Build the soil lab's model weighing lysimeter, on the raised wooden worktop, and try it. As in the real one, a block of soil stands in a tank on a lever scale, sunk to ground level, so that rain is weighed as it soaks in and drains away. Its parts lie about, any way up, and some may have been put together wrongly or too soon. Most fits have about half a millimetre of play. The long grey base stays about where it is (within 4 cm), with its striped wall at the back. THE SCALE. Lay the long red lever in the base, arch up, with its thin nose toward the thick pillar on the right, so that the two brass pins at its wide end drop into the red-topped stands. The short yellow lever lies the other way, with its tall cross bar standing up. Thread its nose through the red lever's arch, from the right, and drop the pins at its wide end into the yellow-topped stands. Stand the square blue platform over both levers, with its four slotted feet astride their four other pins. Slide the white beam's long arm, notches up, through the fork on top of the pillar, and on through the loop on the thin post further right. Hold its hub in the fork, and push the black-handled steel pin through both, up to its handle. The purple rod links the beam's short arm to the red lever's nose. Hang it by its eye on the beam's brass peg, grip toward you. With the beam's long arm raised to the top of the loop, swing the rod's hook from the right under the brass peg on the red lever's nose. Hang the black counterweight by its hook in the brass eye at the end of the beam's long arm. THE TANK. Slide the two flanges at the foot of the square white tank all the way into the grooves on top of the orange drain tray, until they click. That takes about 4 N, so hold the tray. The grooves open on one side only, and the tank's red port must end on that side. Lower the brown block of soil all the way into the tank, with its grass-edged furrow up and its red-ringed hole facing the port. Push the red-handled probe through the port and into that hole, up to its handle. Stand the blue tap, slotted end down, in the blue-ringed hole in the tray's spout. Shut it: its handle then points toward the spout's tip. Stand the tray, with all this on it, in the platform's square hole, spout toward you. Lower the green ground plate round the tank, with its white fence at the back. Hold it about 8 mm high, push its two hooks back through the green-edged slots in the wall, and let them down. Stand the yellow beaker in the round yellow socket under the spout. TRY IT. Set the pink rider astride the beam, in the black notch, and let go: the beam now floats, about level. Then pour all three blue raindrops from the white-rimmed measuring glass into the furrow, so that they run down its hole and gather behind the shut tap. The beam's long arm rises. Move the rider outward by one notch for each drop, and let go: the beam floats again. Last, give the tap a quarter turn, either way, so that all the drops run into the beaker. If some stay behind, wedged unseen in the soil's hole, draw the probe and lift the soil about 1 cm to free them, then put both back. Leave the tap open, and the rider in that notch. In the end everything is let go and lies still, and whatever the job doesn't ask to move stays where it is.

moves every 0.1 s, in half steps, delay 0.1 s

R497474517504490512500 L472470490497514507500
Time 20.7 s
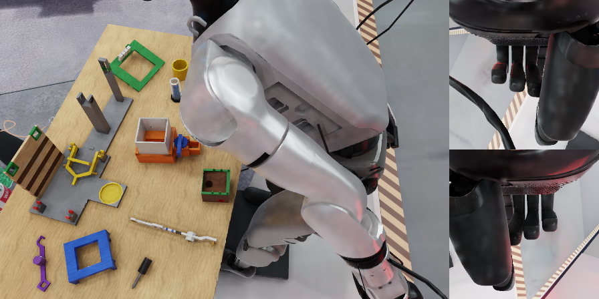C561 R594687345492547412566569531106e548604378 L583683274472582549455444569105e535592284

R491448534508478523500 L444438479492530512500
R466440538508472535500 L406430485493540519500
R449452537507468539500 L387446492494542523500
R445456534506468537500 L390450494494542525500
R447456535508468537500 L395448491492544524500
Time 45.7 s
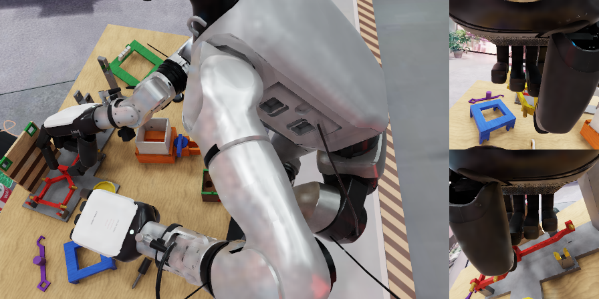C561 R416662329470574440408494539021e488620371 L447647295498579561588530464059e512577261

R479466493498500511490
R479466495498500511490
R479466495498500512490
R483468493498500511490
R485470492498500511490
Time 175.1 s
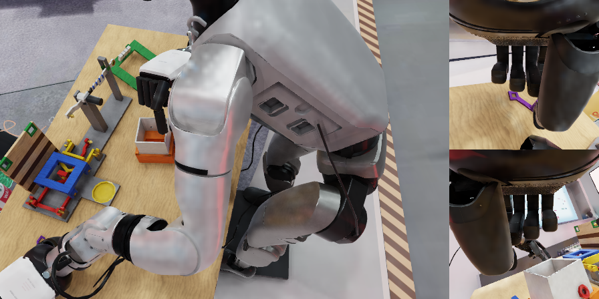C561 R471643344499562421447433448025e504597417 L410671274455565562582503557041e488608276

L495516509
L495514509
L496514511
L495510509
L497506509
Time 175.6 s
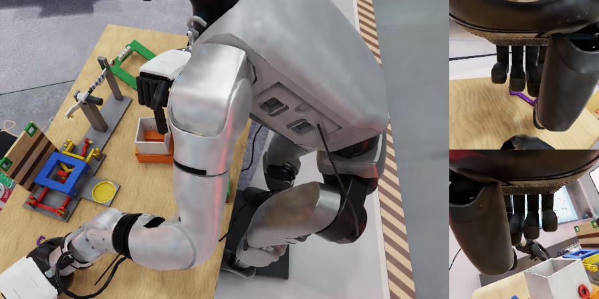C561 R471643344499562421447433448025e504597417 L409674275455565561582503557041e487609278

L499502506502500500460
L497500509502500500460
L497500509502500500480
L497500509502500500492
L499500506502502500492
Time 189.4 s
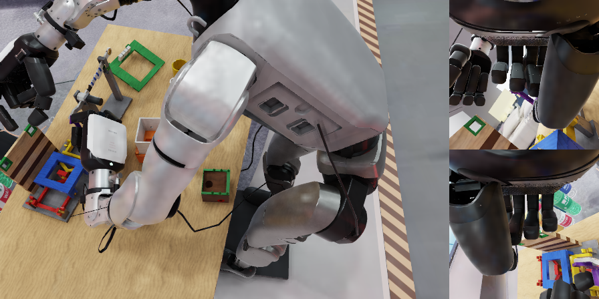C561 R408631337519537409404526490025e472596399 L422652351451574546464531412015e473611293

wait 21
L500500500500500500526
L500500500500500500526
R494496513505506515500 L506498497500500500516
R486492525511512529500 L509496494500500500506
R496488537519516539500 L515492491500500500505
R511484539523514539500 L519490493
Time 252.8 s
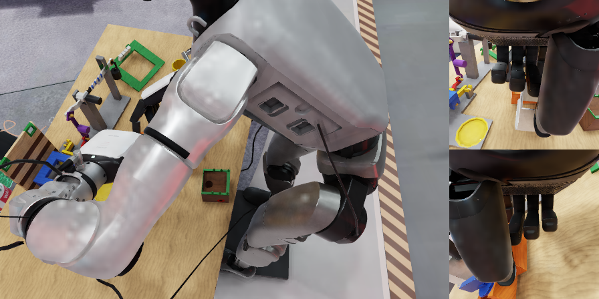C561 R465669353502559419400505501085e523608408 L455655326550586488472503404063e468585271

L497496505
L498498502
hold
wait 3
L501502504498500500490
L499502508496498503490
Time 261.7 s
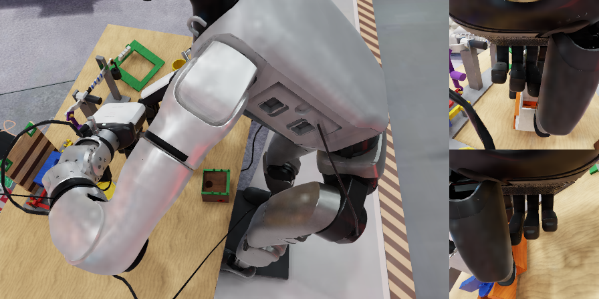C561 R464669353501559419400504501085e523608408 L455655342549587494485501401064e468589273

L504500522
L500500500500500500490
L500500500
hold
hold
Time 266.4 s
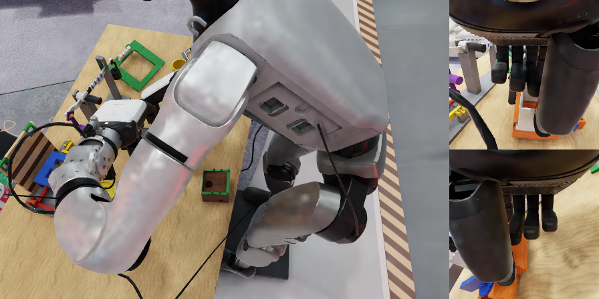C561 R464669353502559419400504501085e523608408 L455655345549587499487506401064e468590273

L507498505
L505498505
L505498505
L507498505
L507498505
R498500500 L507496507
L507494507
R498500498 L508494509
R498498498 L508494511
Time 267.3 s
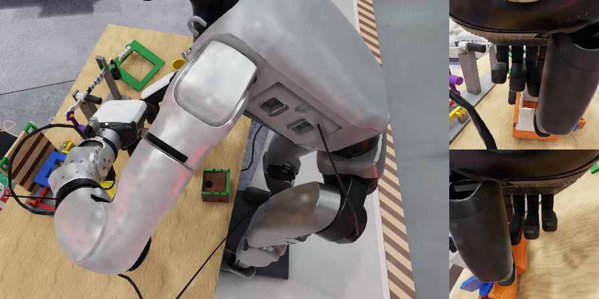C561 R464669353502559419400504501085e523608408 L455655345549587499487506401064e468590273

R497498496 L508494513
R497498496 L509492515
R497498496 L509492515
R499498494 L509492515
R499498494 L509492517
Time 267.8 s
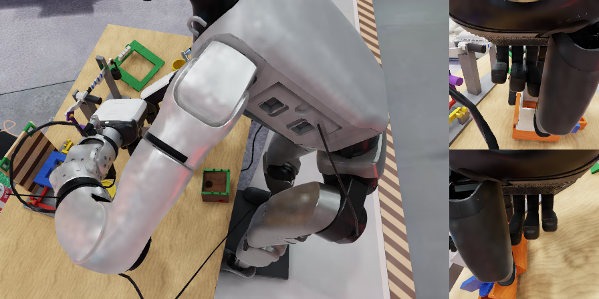C561 R464669352502559419400505501085e523608408 L455655345549587499487506401064e468591273

R499498494 L509492517
R499498494 L511492514
R499498496 L510492512
R499498496 L510492511
R499498496 L510492511504504497490
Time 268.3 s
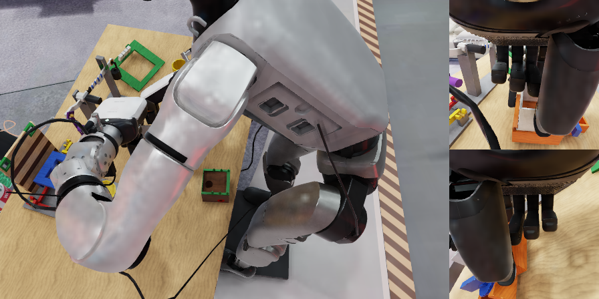C561 R464669352502559419400505502085e523609407 L455655346549587499487506401064e468591274

L510492511
L510494509
L509494507
L509494507
L507494507
L507494507
L507496507
L505496505
L505496505
R500498498 L505496507504500497490
R499500496 L505496507506498497490
R499500496 L506496509506496499490
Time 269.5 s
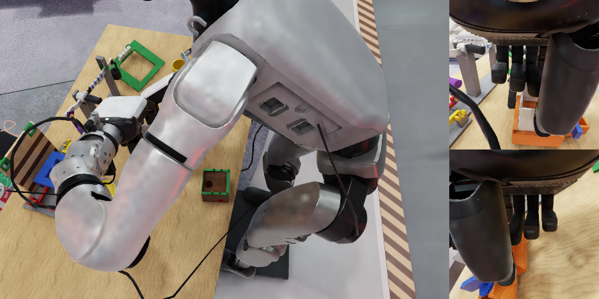C561 R464669352502559420400505501085e523609407 L455655346549587498487505401064e468591274

R501500494 L506496509508496499490
R499498494 L504494510506498499490
R497498496 L504496510506500499490
L504496510
L504496510
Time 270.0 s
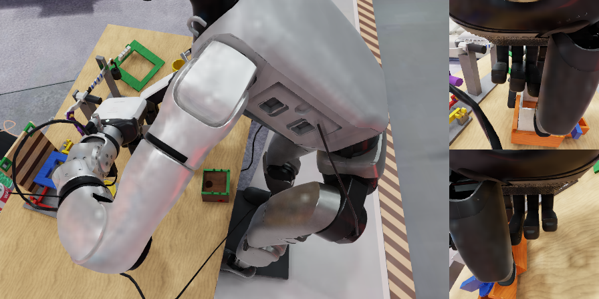C561 R464669352502560420400504501085e523609407 L455655346549587500489506401064e469591274

L504496510
L504496510
R497498496 L504494510
L504494510
R500498498 L503498506502500500514
R500498502500500500490 L500500500500502500507
L500500500500502500537
L500500502500500500532
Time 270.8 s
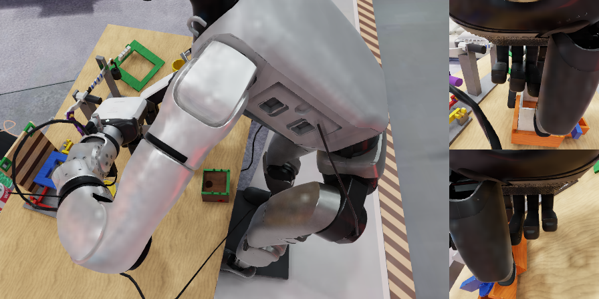C561 R464669352502560420400504500085e523609407 L455654347549587500488507401073e468591274

L500502500500498500518
L497506492496498503505
L497506492
L496506490
L497506492
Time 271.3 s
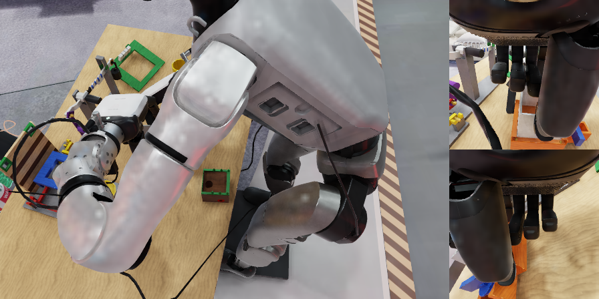C561 R465669351503560420400504500085e523609407 L455654348549587502488509401088e469590273

L498480490
L498454490
R496502503 L513454465502500498500
R494500503 L522474440503502495500
R494500503 L519492442
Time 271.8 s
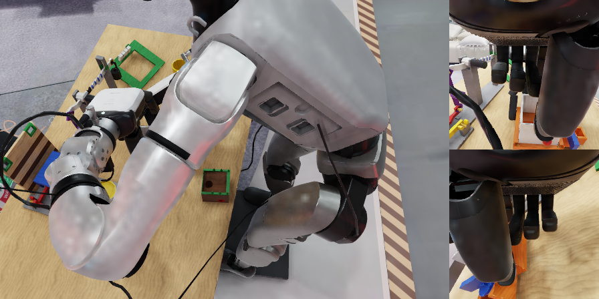C561 R465669351503559419400505500085e523609407 L456647343549587504490510401089e470585270

R494500503 L521500442504504497500
R496500503 L525508429506502497500
R496500503 L522514423
R496500503 L517518422502500500500
L519522420504502499500
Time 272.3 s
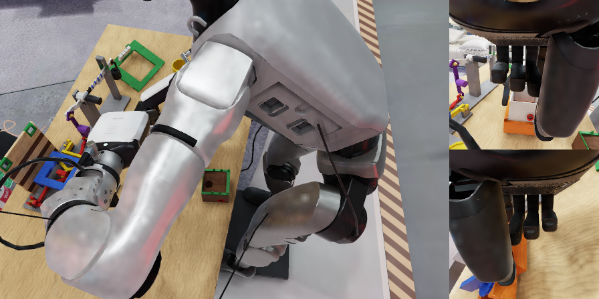C561 R465669351503559419400505500085e523609407 L460645332551586510489518402089e475577266

L517526422
L513546433498502498500
L513562441495500497500
L512560447491500495500
L512558449489500496500
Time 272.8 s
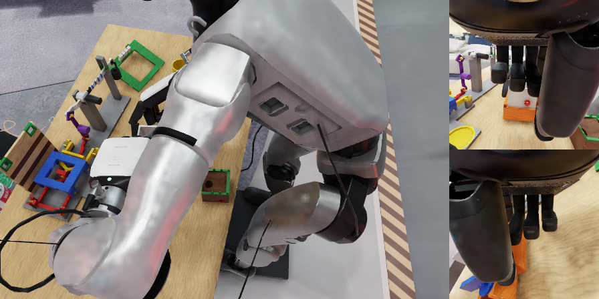C561 R464669351503559420400505500085e523609407 L461651323550585516489525404089e476580265

L513554455489500496500
L512554460491500495500
L510548460489502496500
L512542462487502496500
L514536465487502496500
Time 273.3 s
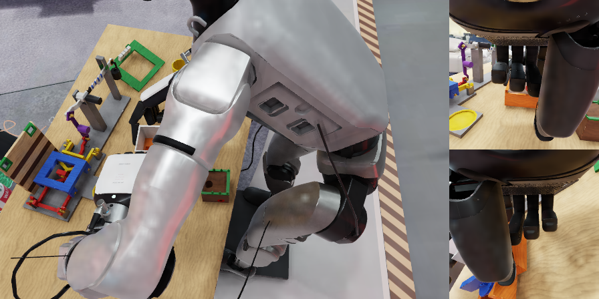C561 R464669351503560420400505500085e523609407 L461658321550585517489526404089e476586267

L513534469489500496500
L512534474489500496500
L512534474489500496500
L512534474489502496500
L512530472489502496500
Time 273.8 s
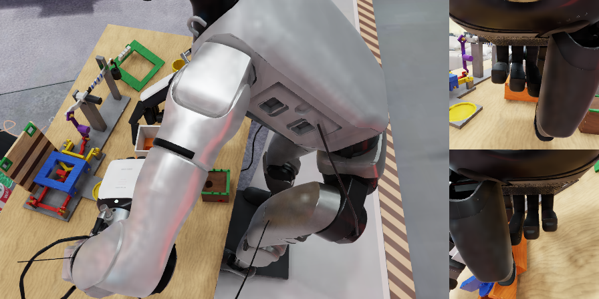C561 R464669351503560420400505500085e523609407 L462661321551584517489526404089e476589268

L513524471489502496500
L515518471489502496500
L516516473489502496500
L516516473489502496500
L514516473489502496500
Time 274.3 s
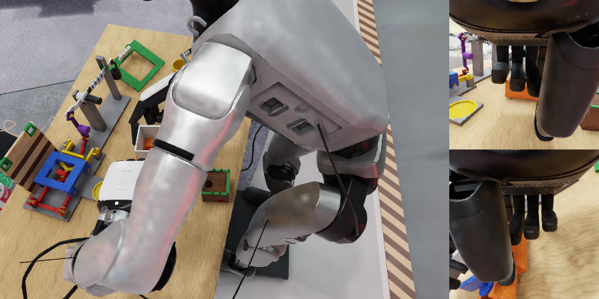C561 R464669351503560420400505500085e523609407 L462663320551585516489525404089e476590268

L513514478489500498500
L510510484493500497500
L503504493
hold
hold
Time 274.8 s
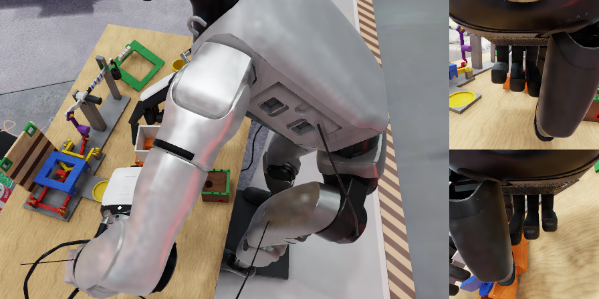C561 R464669351503560420400505500085e523609407 L463665317552584513489521403089e476590268

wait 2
R502502500 L507500503
L511498504500498498500
L512498510
R500504502 L507496515
L501496516
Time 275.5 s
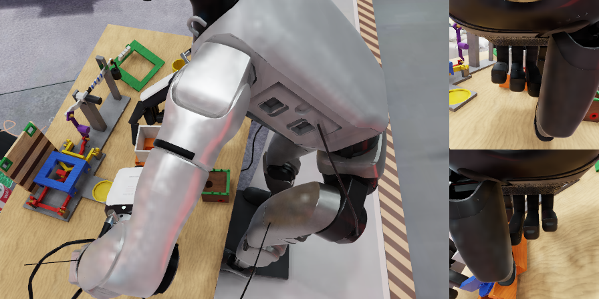C561 R464669351503559420400505500085e523609407 L466665318553584512489521403089e477589268

L500496514
L499498516
L500498514
L502498514
L507496515
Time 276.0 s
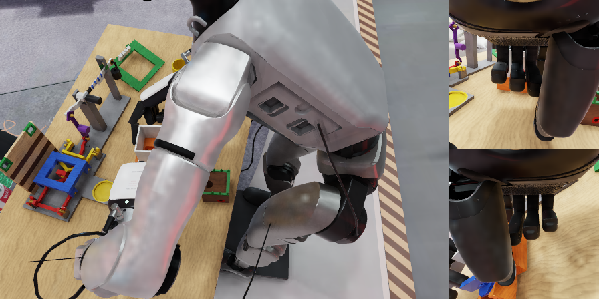C561 R464669351502560420400505500085e523609407 L466665320553584512489521403089e477589267

L507496515
L511496518
L500500500500500500500
hold
hold
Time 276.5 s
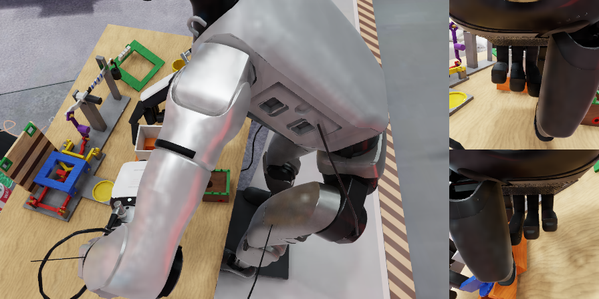C561 R464669351502560420400505500085e523609407 L466665320552585511490519402089e478588267

hold
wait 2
L498498502
R498502500 L494498501
L492496501
L490496500
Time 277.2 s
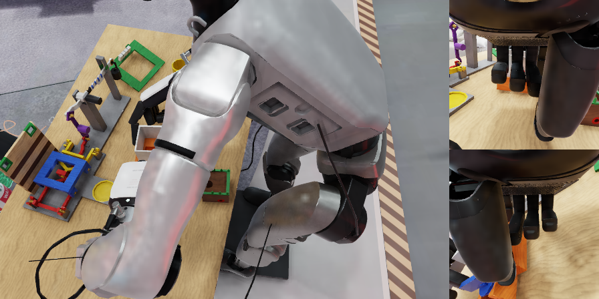C561 R464669351502559420400504501085e523609407 L466665320553584511490520402089e477589267

L492496501
L494498503
L497500507
L497500509
L498498511
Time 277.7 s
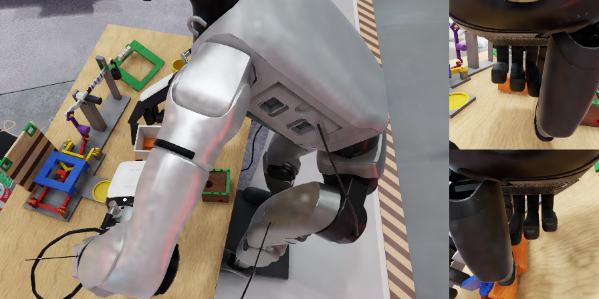C561 R464669351502559420400504500085e523609407 L465665320553584511489519402089e477589267

L498496512
L496496513
L496496513
L498496512
L498494512
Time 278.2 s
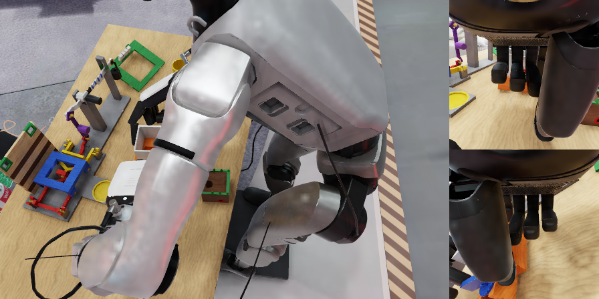C561 R464669351502559420400504500085e523609407 L465665320553584510489518402089e477589267

L498494512
L498494512
L498494512
L498494511
L497494507
L496492501
L497492496
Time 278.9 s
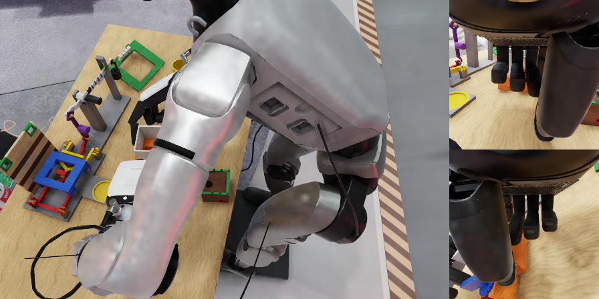C561 R464669351502559420400504500085e523609407 L465664320553584511489519402089e477589267

L495494497
L497498492
L497500494
hold
L496498503
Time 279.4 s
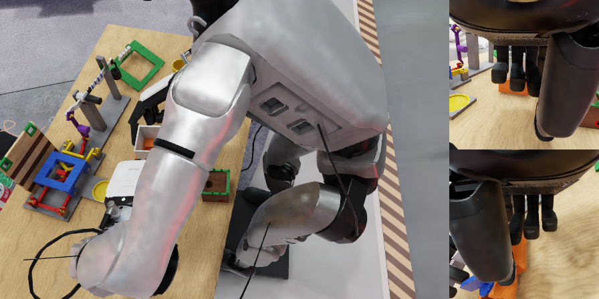C561 R464669351502559420400504500085e523609407 L465664320553584512489520403089e476589267

L497500505
L497498509
L496496513
L494496515
L492496513
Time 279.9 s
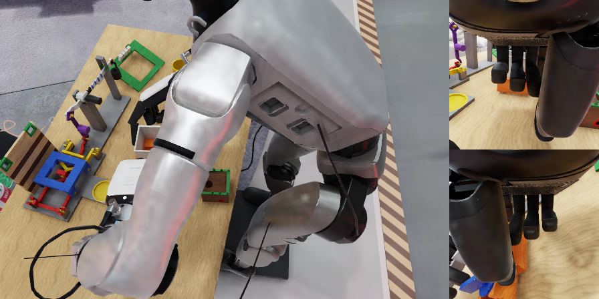C561 R464669351502559420400504500085e523609407 L465664321553584510489519402089e476589267

L494496511
L493496509
L491496508
L493498505
L493496505
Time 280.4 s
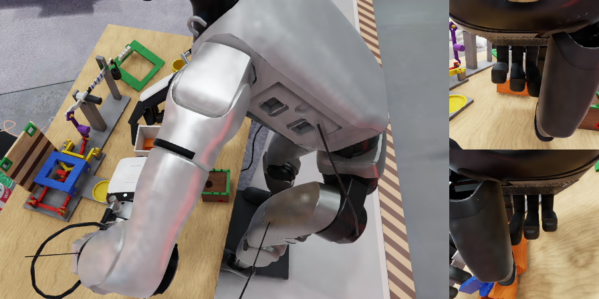C561 R464669351502559420400504500085e523609407 L465664322553584511489520403089e476589267

L492496503
L494498503
L496498501
hold
hold
hold
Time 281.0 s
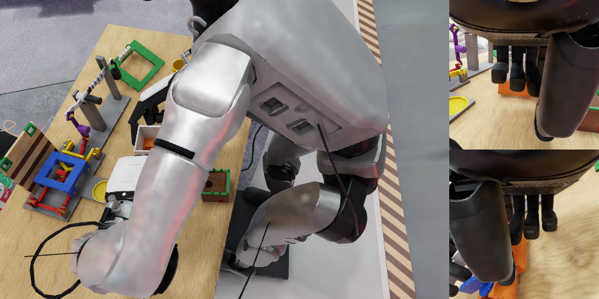C561 R464669351502559420400504500085e523609407 L464664322553584512490520403089e477589267

hold
L504502501
L511504502
L514506502
L517506503
L517506503
L519506505
L515506504
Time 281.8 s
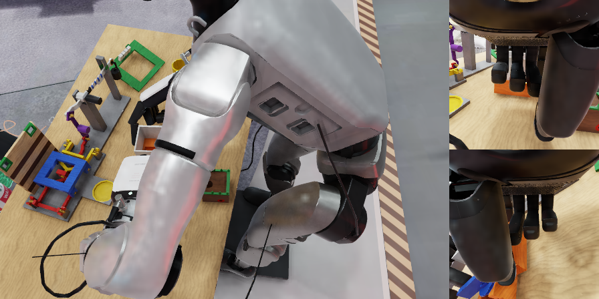C561 R464669351502559420400504500085e523609407 L467665323552584512490520403089e478589267

L515504504
L519504505
L519504505
L519504505
L519504505
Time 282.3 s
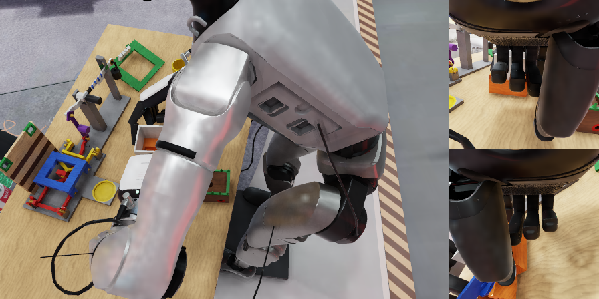C561 R464669351502559420400504500085e523609407 L469665324552585512490520402089e479589266

L521502507
L519502507
L520502509
L517502507
L519500507
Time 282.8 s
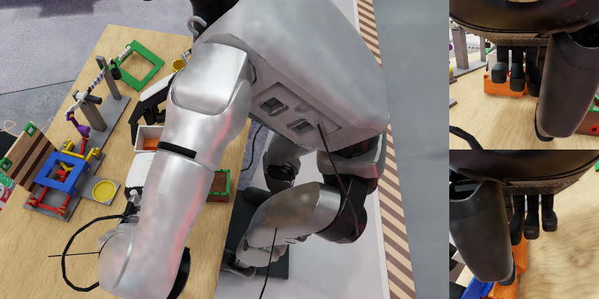C561 R464669351502559420400504500085e523609407 L472665326552585512490520402089e480589266

L522500509
L519500507
L517502507
L520502509
L519502507
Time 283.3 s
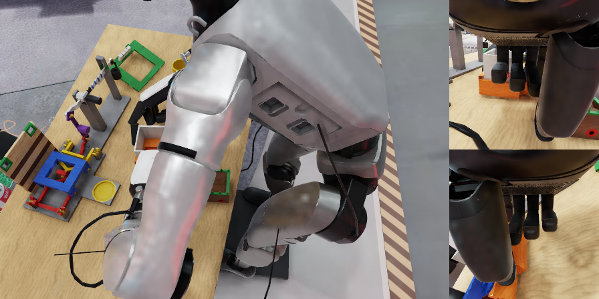C561 R464669351502559420400504500085e523609407 L474666327551585511490519402089e481589266

L515500506
L513500504
L512500502
L512500502
L512502502
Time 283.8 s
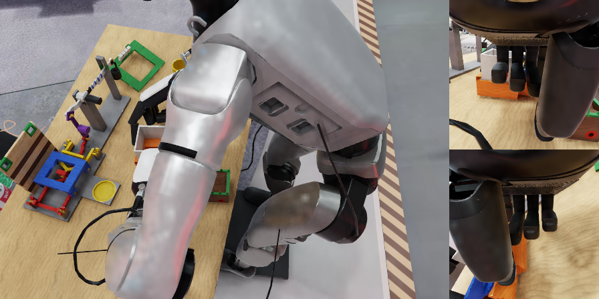C561 R464669351502559420400504500085e523609407 L475665327552585512490519402089e481589266

L510502500
L508500501
L504500499
hold
hold
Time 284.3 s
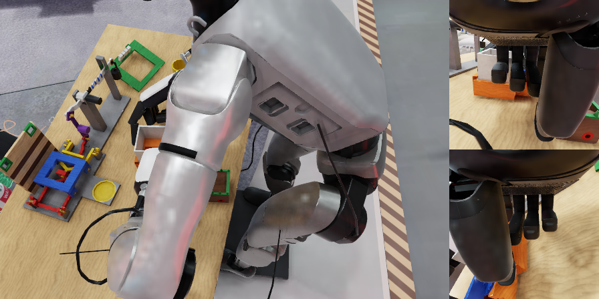C561 R464669351502559420400504500085e523609407 L476665328553584512490520403090e481589266

hold
R500500500500500500526
R500500502500500500526
R501492504500500500521 L500490486
R500486510500500502506 L500478474
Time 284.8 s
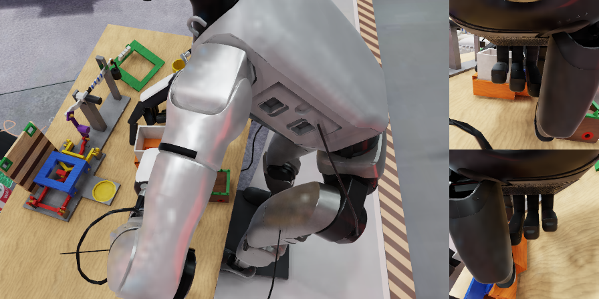C561 R464669351503559420400505500098e523608408 L476665327552584511490519402090e481587265

R499474516 L523460480493502495500
R496466523 L544446497490504491500
R493466519 L544450511492502491500
R494460536507500505500 L554466517490504488493
R498452551517498507500 L566482519485504482493
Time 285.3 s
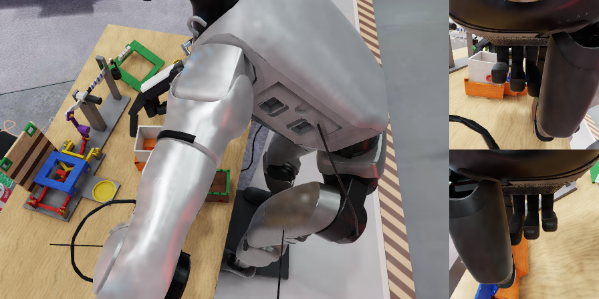C561 R466664356504560420400505499098e524602412 L484658323557582502487511402090e481579263

R495458545515498508500 L555490513489504486500
R491454546520498513500 L532494509494500491500
R497458557527496514500 L513498504
R499464555527496514500 L507496505
R489458557525496518500 L507498503
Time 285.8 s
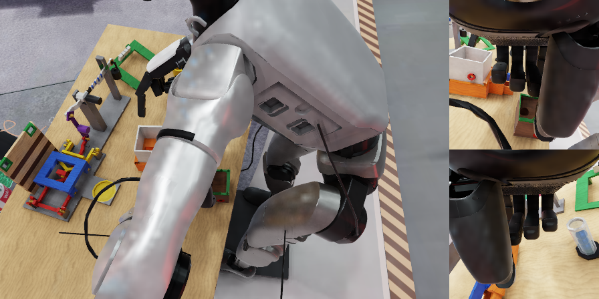C561 R471657367507574433400504494098e524587418 L490658325561579496486507401088e481578263

R493460566530496521500 L507498503
R491466554527494518500 L506498501
R479462558531492525488 L504498501
R491468566536488524488 L502498502
R504480558531490517494
